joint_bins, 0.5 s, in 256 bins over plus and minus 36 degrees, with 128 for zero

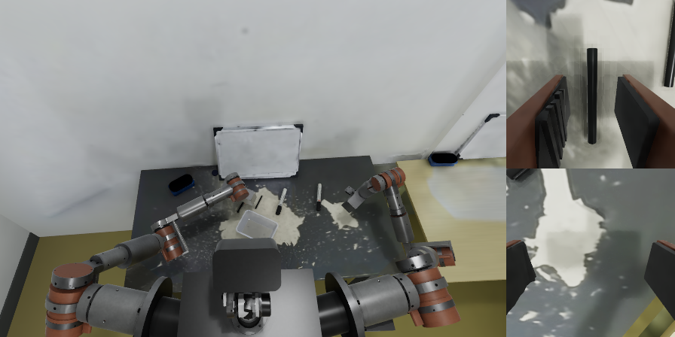R joints -80 53 103 -120 40 116 -20, 450 -453 130, 27 -1 -96, 62 -76 18, 72. L joints -128 -105 141 -62 -14 85 -37, 517 26 42, 19 -11 -98, -46 -89 1, 29. Camera -132 -4 1270, 56 -2 -83, -3 -100 0

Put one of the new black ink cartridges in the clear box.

128 128 128 128 128 128 128 255 131 126 129 137 131 119 128 99
